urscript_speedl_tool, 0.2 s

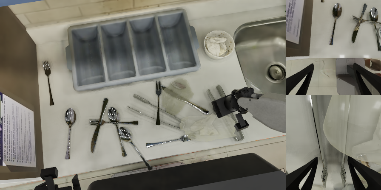R 323 973 248, -5 99 15, -93 1 -37, 70. L -268 881 -34, -8 82 56, 99 -1 16, 89. Camera 991, 0 96 29, 100 0 0

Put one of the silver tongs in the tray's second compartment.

speedl(in_tool([-0.002, 0.001, -0.001, 0.03, -0.01, -0.04]), a=5) # right
rq_move(181) # right
speedl(in_tool([0.000, 0.000, 0.000, 0.00, 0.00, 0.00]), a=5) # left
rq_move(2) # left
